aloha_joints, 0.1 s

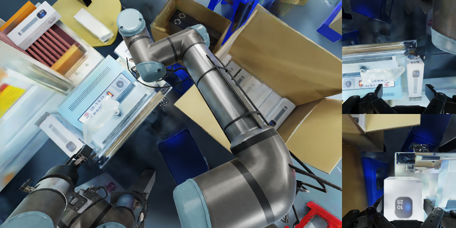R joints 117 -42 59 -107 -90 -25, 643 208 73, 0 0 -100, -79 61 0, 88. L joints 56 -147 136 -82 -65 -80, 258 393 250, 30 32 -90, -73 68 0, 88. Camera 343 73 780, 14 3 -99, 5 -100 -2
[0.971, -2.572, 2.368, -1.439, -1.128, -1.402, 1.00, 2.043, -0.728, 1.038, -1.876, -1.571, -0.437, 1.00]

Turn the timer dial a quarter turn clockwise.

[0.971, -2.572, 2.368, -1.439, -1.128, -1.402, 1.00, 2.042, -0.842, 1.106, -1.886, -1.557, -0.352, 0.71]
